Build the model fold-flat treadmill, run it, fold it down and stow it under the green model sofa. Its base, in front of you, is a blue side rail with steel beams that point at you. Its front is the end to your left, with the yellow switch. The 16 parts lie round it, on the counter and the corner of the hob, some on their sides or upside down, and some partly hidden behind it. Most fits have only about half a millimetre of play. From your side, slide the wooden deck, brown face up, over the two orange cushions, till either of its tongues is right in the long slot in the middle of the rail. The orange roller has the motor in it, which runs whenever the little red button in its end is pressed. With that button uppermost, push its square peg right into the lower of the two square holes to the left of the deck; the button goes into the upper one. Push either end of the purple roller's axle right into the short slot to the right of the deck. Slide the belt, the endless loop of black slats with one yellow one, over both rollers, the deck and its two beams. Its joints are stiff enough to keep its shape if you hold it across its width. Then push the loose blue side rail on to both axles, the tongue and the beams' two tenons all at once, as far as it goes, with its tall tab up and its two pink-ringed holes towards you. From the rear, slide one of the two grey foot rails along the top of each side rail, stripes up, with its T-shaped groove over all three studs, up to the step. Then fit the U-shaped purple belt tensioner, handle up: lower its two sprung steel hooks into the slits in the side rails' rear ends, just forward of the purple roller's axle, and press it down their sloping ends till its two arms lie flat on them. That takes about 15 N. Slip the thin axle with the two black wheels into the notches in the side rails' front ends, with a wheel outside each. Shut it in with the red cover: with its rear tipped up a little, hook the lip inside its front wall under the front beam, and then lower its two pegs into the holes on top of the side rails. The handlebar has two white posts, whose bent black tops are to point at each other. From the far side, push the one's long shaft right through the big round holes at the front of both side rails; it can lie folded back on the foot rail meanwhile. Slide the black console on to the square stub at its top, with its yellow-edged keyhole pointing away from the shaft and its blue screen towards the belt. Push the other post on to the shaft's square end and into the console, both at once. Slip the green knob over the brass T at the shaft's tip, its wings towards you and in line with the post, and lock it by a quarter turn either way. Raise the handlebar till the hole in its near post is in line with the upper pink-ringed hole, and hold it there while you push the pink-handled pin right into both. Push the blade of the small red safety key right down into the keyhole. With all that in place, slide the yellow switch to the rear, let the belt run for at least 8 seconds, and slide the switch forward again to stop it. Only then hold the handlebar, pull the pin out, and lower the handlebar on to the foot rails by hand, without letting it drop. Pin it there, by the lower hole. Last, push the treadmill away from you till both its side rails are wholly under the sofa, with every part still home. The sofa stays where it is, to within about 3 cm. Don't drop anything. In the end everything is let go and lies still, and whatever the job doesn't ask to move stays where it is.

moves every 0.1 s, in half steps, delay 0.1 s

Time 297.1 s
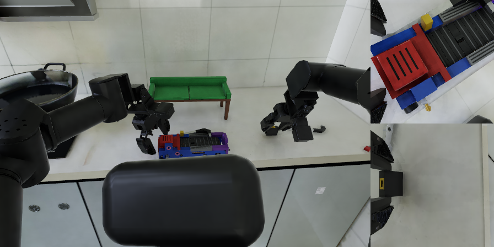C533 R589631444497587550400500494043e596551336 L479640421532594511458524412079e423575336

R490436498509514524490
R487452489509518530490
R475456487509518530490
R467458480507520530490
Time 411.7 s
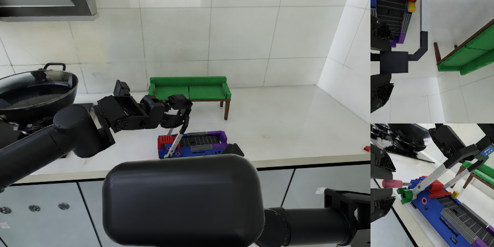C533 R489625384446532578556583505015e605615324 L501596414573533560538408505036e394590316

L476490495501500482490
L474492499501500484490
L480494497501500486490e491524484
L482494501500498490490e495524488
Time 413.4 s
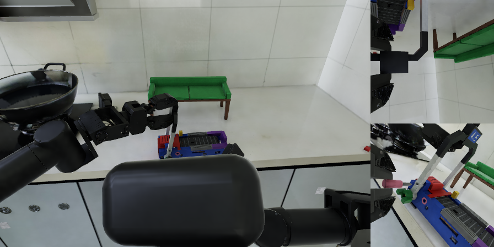C533 R489625384446532578556583505015e605615324 L493593413578516560518402502036e390597309

hold
L496498500
L494498500500500496490
L494498500
L496500500
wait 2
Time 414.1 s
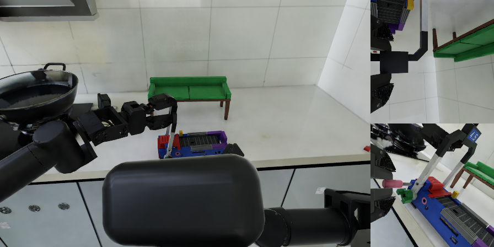C533 R489625384446532578556583505015e605615324 L493593413578515560517401502036e390597308

hold
R500498504
R500498510
R499496512
R501496512
R499496512
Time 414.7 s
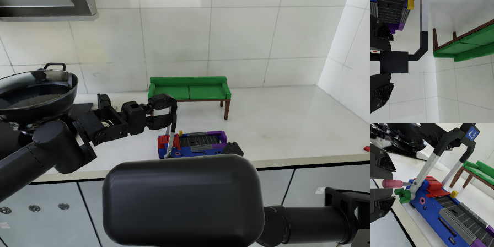C533 R489625386446533577556583505015e605615324 L493593413578515560517401502036e390597308

R499496512
R502498508
hold
hold
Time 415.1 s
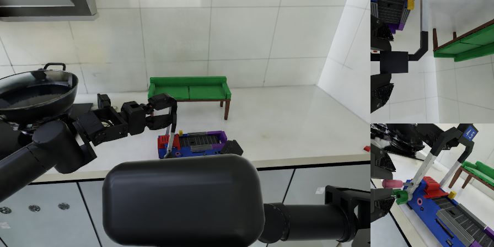C533 R489625387446532577556583505015e605615325 L493593413578515560517401502036e390597308

hold
R500498506502502500490
R497498512
R496500510
R498498510
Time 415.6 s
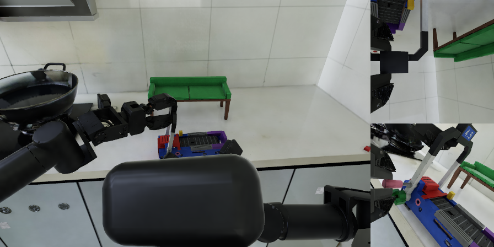C533 R489625389446532578556583505015e605615325 L493593413578515560517401502036e390597308

R499498512
R499498512
R499498512
R499498514
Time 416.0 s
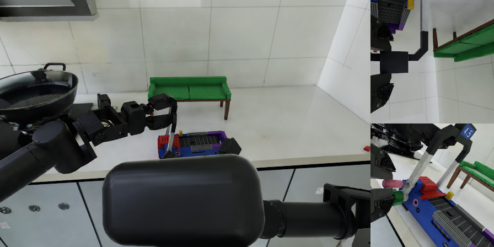C533 R489625391446532578556583505015e604614326 L493593413578515560517401502036e390597308

R499498514
R500498510
R502498506
hold
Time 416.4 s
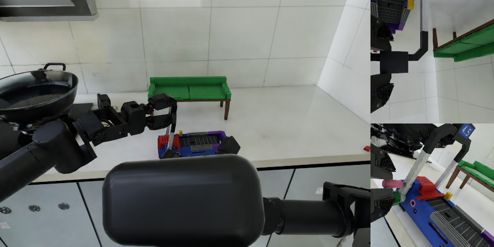C533 R488625392446532578556583505015e604614326 L493593413578515560517401502036e390597308

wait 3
L500500500500500500521
L500500500500500500521
L500500500500500500518
L500500500500500500509
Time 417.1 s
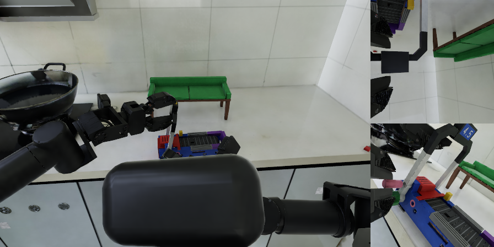C533 R488625392446532578556583505015e604614326 L493593413578515560517401502052e390597308

hold
hold
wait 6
R500498504
R500498510
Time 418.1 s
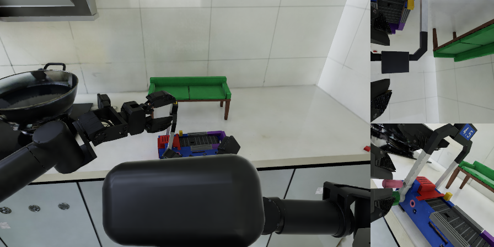C533 R488625392446532578556583505015e604614326 L493593413578515560517401502055e390597308

R500500510
R498500508
R496500510
R496500508
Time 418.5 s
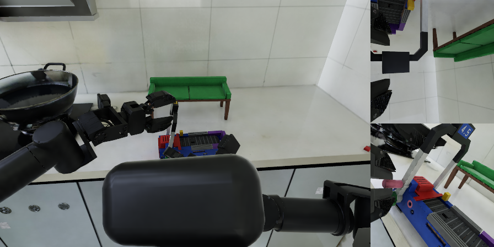C533 R489625395446532578556583505014e604614326 L493593413578515560517401502055e390597308

hold
hold
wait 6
R498500498500500500514 L488498491
R498500498500500500513 L477496483
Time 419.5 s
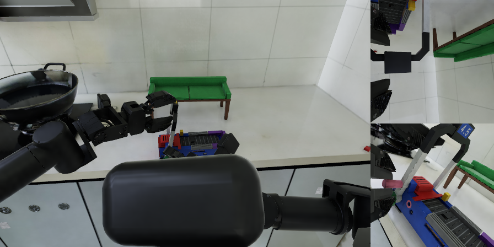C533 R488625395447532578556583505015e604613327 L492593412578515560517401503055e388597306

R507494486500500500511 L461492472
R517492475500500500505 L454488466
R526488461 L450490466503502512500
R530488451 L450494468507506524500
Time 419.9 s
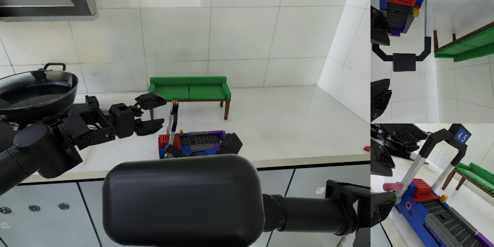C533 R492622392447531579556583506026e606612326 L483592406578517560520402502055e384594300

R520492463501500484510 L453492474510508533500
R507498478504500468509 L451492484512508535500
R492492494506498462516 L451494486512508537500e494482494
R490492500506498462512 L449496487512506537500
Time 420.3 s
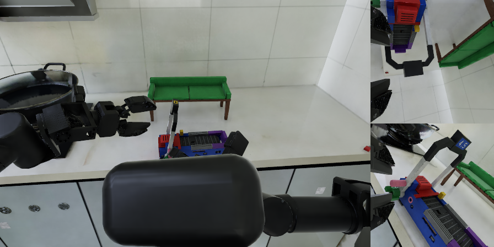C533 R495621388454538580570571507036e606609327 L475593400576533556543410494055e381588296

R490492510506498462517e464482536 L451494488512506535500
R487494513506500460513e460480538 L447498487510508535500
R487490519508500462518 L447498487510508535500
R483490521508500462513 L444500491512508535500
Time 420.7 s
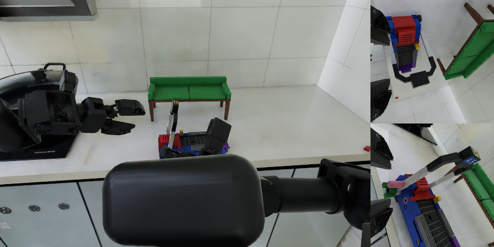C533 R492618390465545582587549510054e598603336 L465594396570548554563424485055e380584296

R487498523506500460510 L444500489512508537500
R483496523506500460505 L444502491510506537500
R489498525508502460500 L446500489510508535500
R487500523508500460500 L446502489512508535500
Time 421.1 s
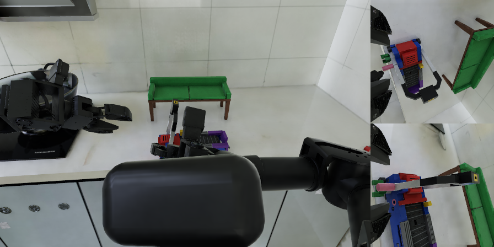C533 R489617395479549584597523511063e588593343 L454595393559561553579444475055e380580296

R491508526506500460500 L446504491512508535500
R494502534508500458500 L446504491510508537500
R499506522505502474500 L446502491510508537500
R504502510504502492500e484454501 L450502490510508535500
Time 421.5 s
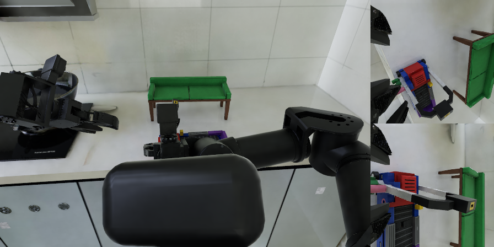C533 R486617400490550586599499512063e579577348 L444598390546571554589468466055e380577297

R506508500e496466498 L448502491510508535500
R504506498 L454502492510508533500
R502506496 L474498495509506520500e496480490
R502508496 L480498493505504512500e495482486
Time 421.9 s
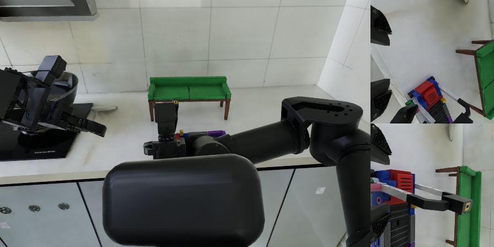C533 R487618401491549587599499511063e577571348 L436599388534575556591489460055e380574296

R502508496e492466498 L472500495503502512500
R502508496e490456496 L474502495502502510500
R504502498 L480500495502500506500
R504506498 L484498497504500504500
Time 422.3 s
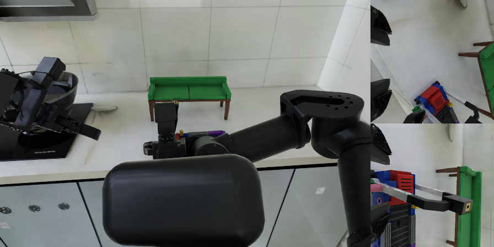C533 R487618401491549587599499511063e576566348 L431599387530577557591495459055e379573294

R502508496 L486498497504500506500
R502508496e490468496 L486502495502502506500e495486486
R502508496e486458493 L486502495e495484484
R504502498 L482498499502500506500
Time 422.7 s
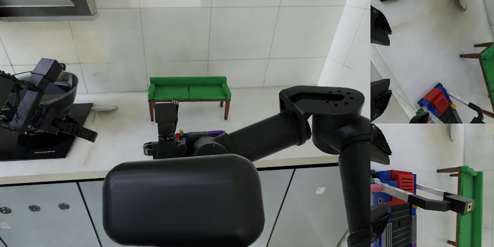C533 R486618401491549586599500511063e575563347 L429600386528577557591498458055e379572292

R504506498 L488498501
R502508496 L496498500
R502508496e494486498
R504508496e496486498
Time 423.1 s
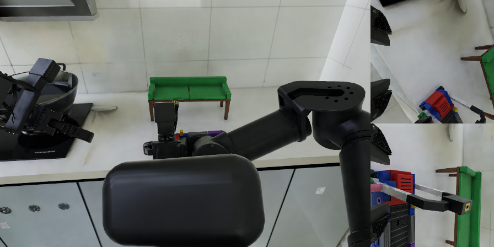C533 R487618401491550586599499511063e574560347 L427600386527577558591500458055e378571291

R504506496
R502508496
R502508498
R502508498
R504506498
R504506498
R504508498
R504508498
R504508498
R504508498
R504508498
R502504498
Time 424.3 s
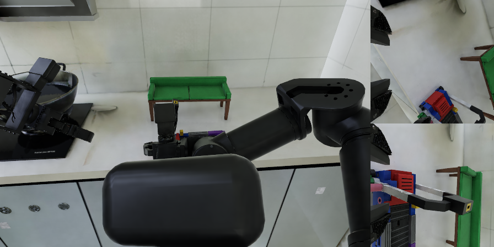C533 R487618400491549586599499511063e573559347 L427599386527577558591500458055e378571291

hold
hold
R497512516
R497522528
R499522530498500498500
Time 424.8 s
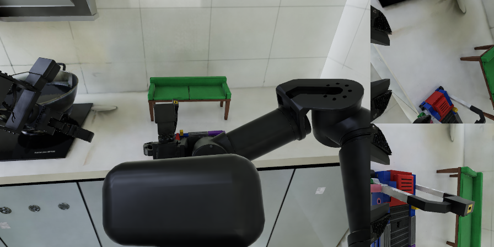C533 R486620403491550586599499511063e573559347 L427599386527577558591500458055e378571291

R499518524e490492500
R499512522e488488499
R501508520
R501506518
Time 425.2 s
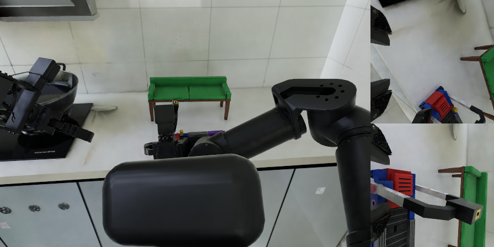C533 R486623407491550586599498512063e571559347 L427599386527577558591500458055e378571291

R499506512
R500508510
R500508510
R501508512
